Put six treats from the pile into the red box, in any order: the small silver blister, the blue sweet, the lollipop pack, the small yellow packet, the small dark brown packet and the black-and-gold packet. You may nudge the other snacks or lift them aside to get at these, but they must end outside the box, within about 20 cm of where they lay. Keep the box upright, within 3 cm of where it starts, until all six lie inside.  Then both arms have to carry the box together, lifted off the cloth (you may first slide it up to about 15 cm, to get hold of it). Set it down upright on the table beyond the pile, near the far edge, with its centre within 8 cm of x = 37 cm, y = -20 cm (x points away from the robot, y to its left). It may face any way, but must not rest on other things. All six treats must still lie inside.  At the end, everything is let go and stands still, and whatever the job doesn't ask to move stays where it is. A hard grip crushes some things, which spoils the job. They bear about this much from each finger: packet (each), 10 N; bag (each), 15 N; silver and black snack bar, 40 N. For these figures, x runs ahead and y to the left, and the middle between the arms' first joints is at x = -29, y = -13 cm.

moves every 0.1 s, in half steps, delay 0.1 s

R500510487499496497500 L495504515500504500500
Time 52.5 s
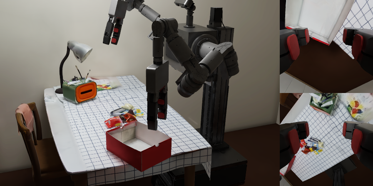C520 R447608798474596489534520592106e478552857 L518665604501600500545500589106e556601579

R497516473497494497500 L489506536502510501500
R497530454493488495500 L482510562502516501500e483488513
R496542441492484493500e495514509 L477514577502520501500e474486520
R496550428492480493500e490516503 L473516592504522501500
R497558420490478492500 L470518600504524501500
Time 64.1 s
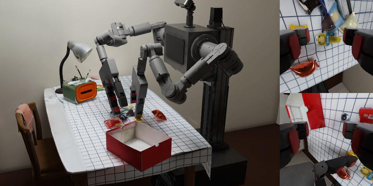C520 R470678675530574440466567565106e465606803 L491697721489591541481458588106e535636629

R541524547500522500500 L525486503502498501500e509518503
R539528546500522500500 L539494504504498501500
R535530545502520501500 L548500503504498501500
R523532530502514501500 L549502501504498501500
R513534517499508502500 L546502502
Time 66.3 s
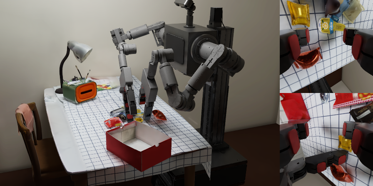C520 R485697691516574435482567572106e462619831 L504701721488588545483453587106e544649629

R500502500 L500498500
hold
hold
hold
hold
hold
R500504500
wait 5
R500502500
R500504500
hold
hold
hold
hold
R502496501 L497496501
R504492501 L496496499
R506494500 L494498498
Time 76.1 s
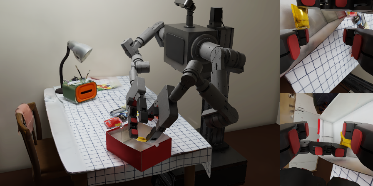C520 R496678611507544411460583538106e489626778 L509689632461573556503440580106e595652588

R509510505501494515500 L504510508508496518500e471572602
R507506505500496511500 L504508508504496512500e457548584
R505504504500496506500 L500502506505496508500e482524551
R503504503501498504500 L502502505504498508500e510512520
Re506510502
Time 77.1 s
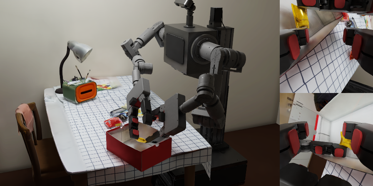C520 R499680612506546411451579537106e489627779 L510691633451564559509436576106e591666609

Le521496484
R496498499
R492496497
R489494496 Le517498489
R487492495 Le522498487
R491480501 L493488491497502501500e518488468
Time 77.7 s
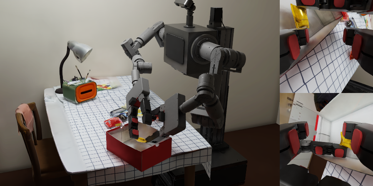C520 R498680612507546412452579538106e487626779 L510690633451564559509436576106e589665607

R497470508 L482476481495504502500e511478453
R493458521501498498500 L475450487494504498500
R486448533503498499500 L470426495496504494500
R475450551508498496500 L475410521497502490500
R464458565512500496500 L484402545501500485500e443424435
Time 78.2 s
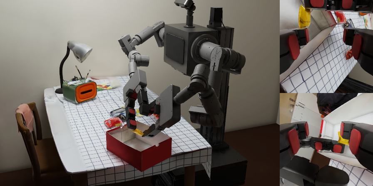C520 R494666618508547412451579537104e480620784 L505677633456568558506437578106e582655596

R458470576513500494500 L477412564501498479500e441418440
R455476577510496495500 L473428575503494474500
R452486578510496495500 L469460586501490475500
R450494580512498496500 L463488597498486476500
R450502580513498494500 L456508597499482480500
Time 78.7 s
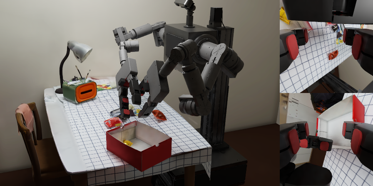C520 R484663639513557419456577546106e469611797 L496661655468575557487437576106e563639590

R452508580511496493500 L451522593497480484500e434486546
R452510580511496493500 L450530592497478486500e445490546
R452512578511498493500 L448532590495478490500
R452516578513498494500 L446532589495476492500
R451518576513496494500 L447532587495476490500
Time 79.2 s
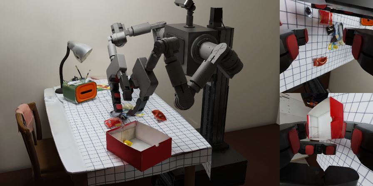C520 R472666660520564426459574553106e463606807 L484670680469581549464442573106e547636604

R451520576513496494500 L445530588495478490500
R453520577513496494500 L443528588495478490500
R454524573513496492500 L443528588495476490500
R455526571513496492500 L443528588493476489500
R467528562511496493500 L448526579495478490500e463456567
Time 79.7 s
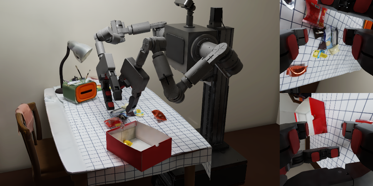C520 R458672681526572435463569562106e462603810 L470680704469587539442451565106e535633624

R476528553508496495500 L453526572496480492500e469454555
R487528529506496494500 L469526544496486494500
R495528509506496494500 L486528516497492497500
R501516498 L496516505
R503502499
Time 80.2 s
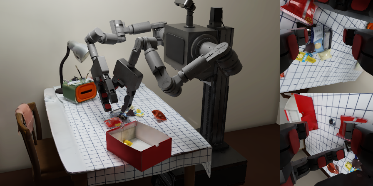C520 R455679687532574441465567565106e464602805 L463687715470589534433455559106e531628635

L498496499
L496496499
L497496497
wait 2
L500514500
L500530500
L490528509
L479520516
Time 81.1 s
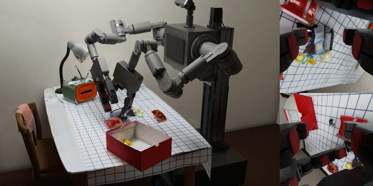C520 R455679687532574441465567565106e464601804 L462691715470589533433455559106e531629635

L471512521
L470506525
L468506523e488472515
L468508523e489472513
L477510515
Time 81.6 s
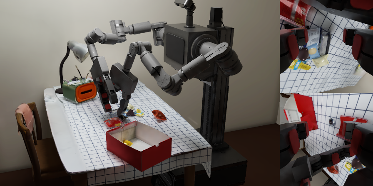C520 R455679687532574441465567565106e464601804 L454694721470589533433455559106e530627639

L488510509
L494512504
L497512503
Re500512500 L506508502500502500500
Re500512500 L516506502498506499500
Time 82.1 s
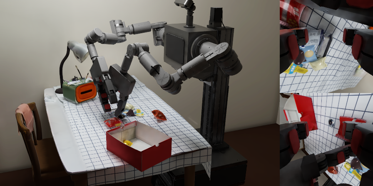C520 R455678687532574440464568564106e464602804 L452696723469589534434455560106e529626640

L523504502498510499500
L526502503499510502500
L535502504499512502500
L540502506498516499500
L553502506496522501500
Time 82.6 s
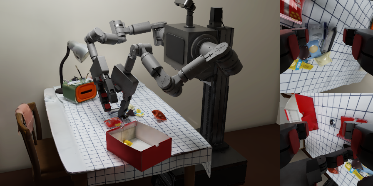C520 R455678687532574440464568564106e464602804 L460696724473589536441455567106e530628638

L563502508497526501500
L567502509497526501500
L569502510496526501500
L567504509496526501500
L561504507498524499500e510520502
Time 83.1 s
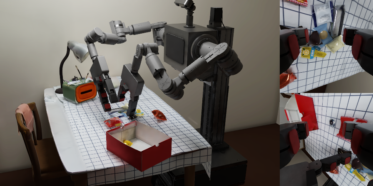C520 R455678687532574440464568564106e464603805 L478697727480590539460457581106e532631635

R515504501 L549502507498520499500e511522506
R529506502 L538502505497516501500
R545510504 L520490503499506502500
R554514505 L506478500502498501500
R566514505 L505474498502494501500
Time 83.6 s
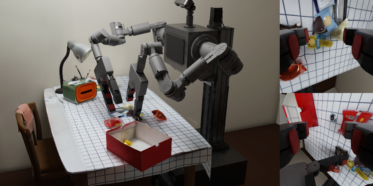C520 R464680688532574441464567565106e462608811 L487696728484591540469458585106e533633636

R575516506e497536537 L509474499500492500500
R574516508e500532530 L525484496499492502500
R570516506500498500500 L541496493501492503500
R557520506 L552498498502490501500
R545522504 L553500494500490500500e518534509
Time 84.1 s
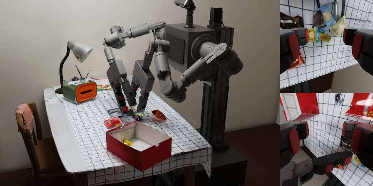C520 R484684689533574441463568564106e462615820 L494692727480590539462456581106e535637637

R529526502 L543508494501492503500e523544519
R518532502 L534514495501494503500
R508528501 L518520498
R502524501 L504524499
R500512500 L503514499
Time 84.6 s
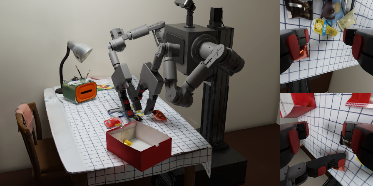C520 R488691690533574442464567565106e463618822 L502695726477589539459455579106e541647642

L503504499
L500500500
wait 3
R501508504500504500500 L491506495502504501500
R503516510500510500500 L483512488504508501500
R503518510500508500500 L481516489502506501500
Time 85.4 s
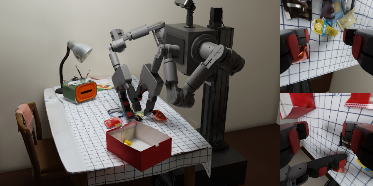C520 R488693690531573440466568565106e463620823 L500697725478589540462454580106e543649641

R506516506 L484518490502504501500
R507510505 L489510494
R507504505 L493504495
R507502505 L493502495
R506500502 L494502498
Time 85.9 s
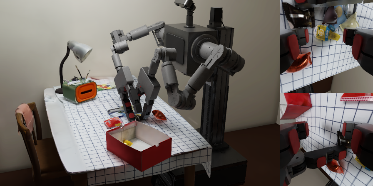C520 R490695692530574440466567566106e463622826 L497700723478588541463453581106e544651637

R504500501 L496500499
hold
hold
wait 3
R502500501 L498500499
R502500501 L496500499
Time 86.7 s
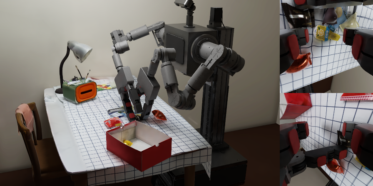C520 R490695692530574440466567566106e463622827 L497700723479588541463453581106e544651637

hold
hold
hold
hold
R504500501 L498500499
R503500503 L497500497
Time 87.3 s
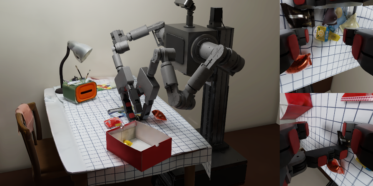C520 R490695692529574439466568565106e463622827 L497700723479589541463453580106e544650637

L499500497
hold
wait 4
R502498501
L498498499
R500494500 L498492499
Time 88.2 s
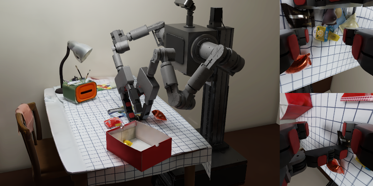C520 R490695692529574439466568565106e463621828 L497699723479588542463453580106e544650637

R500488500 L500488500
R500482500 L500484500
R500478500 L500478500
R502478501 L500476500
R502478501 L500478500
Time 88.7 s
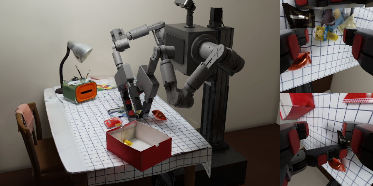C520 R490690692529574439466568565106e462619827 L496695723479589541463454580106e542648637

R500488500 L500488500
hold
Le496494494
Le496494494
hold
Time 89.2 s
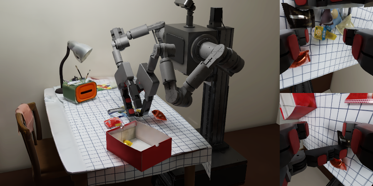C520 R490689692529574439466568565106e462618827 L497694723479589541463454580106e541646638

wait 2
R499486497 L499486496
R498472495498502499500 L498472493502502501500
R496458488498504499500 L497456486504504501500
R492448482498506499500 L497448480503506503500
R488440468496506499500 L492440463503506503500e480458450
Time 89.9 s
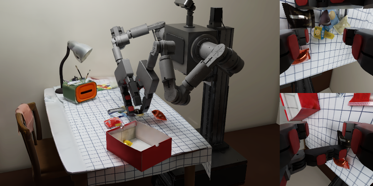C520 R488680690528573437468569565106e461614825 L496685720479587544465451580106e539642634

R486436457496506499500 L491434450505506504500e482452432
R484434439496506501500 L488434434506506506500
R482436427496506501500 L487436423506508506500
R484444420496506501500 L489444413506508506500e513472417
R486450414493506502500 L493450408505508508500e523476413
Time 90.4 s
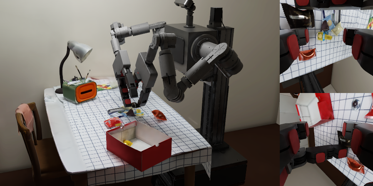C520 R483664673524570433472571564106e462607813 L493668702478584550473445579106e538634618

R492456410492506504500 L496458405505506508500
R495462409492506505500 L497466401505506510500
R500468406492504505500 L503474399506506513500
R502474405491502507500 L503478397506504513500
R507482405488502509500 L507486398503502514500
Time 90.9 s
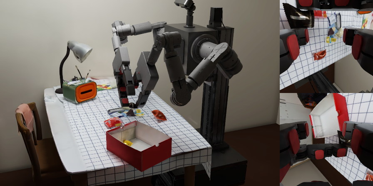C520 R482654649517566426471575560106e468603796 L493660675473579556482439577106e550633598

R511486404488502509500 L511494400503504516500e582512427
R514498407487500512500 L516508397504502518500e594528440
R521508408484500514500 L517516400504502518500
R524524415485500512500 L523536408501502520500
R527536420486498514500 L524548415501502520500
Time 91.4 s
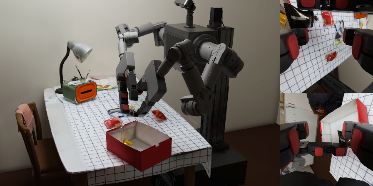C520 R485655624510557418463578550106e478607783 L496663648462572559495435576106e572642587

R528550440486498514500 L526560433501502520500
R529558455487498512500 L528568451501502515500
R529560472490496509500e518542496 L528568470502500511500
R531556484493496508500e515538501 L526562482501500509500
R527548491494498506500 L525552490501500509500
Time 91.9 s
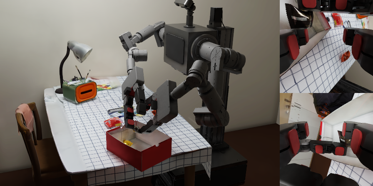C520 R493670614507550413454578541106e485618778 L504680635454566560506435576106e591657594

R525542494494498504500 L523546496502500507500
R520536499497498503500 L518536498
R516526497499498504500 L513528498499498502500e493524544
R510518497 L509518499e477522545
R507512498497500503500 L506510502501498503500
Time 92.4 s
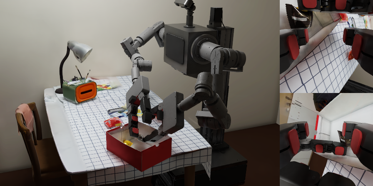C520 R499678613507548412451578539106e487625779 L508689634451564560508435576106e595664604

R504506501
Le508500496
L497496501e513496488
L497496501e516496486
Le516496486
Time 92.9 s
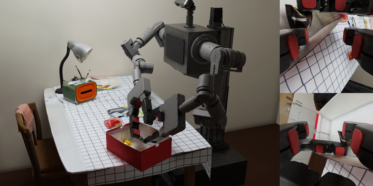C520 R500679613506547412450578538106e488627779 L509690634450563560508435575106e592666608

Le515496488
Le515496488
R496498499
R492496497 L500500500
R491494495
R487492495 Le508500495
R491484501 L493488491497502501500e504490476
R498478506 L482476481495504502500e496478458
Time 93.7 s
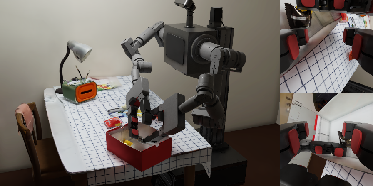C520 R497679613506547412451578538106e487625779 L508689633450563560509436576106e589664606

R496470511501498498500 L481446489494504498500
R496464518 L482420502494506494500
R490460528505500498500 L496406528497506490500
R482460538510500497500 L506400547500504487500e447426436
R480466550513498494500 L503406563502504484500e445422442
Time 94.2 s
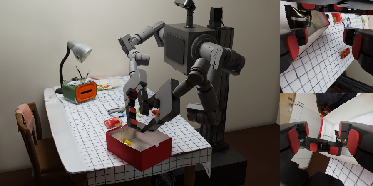C520 R494667618507549413450577539106e481618783 L507670638460568561506435576106e578652594

R476470559513498494500 L498416571502502482500
R471476562510498495500 L479446586503500480500
R471486564511496493500 L465474598501498479500e435452502
R466496564513496494500 L463492602502494482500e443468516
R468502565511498493500 L467500603502492482500
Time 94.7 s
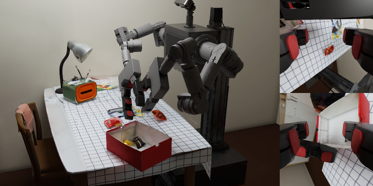C520 R488663635514558420455576547106e472610791 L500657661471573563492433574106e561638591

R470506566511498493500 L463510603501492485500
R468510565511498493500 L461518601502492488500
R468514565511498493500 L459522600502490490500
R469514563511496493500 L461524601499490491500
R471514564509496493500 L460526598499490491500
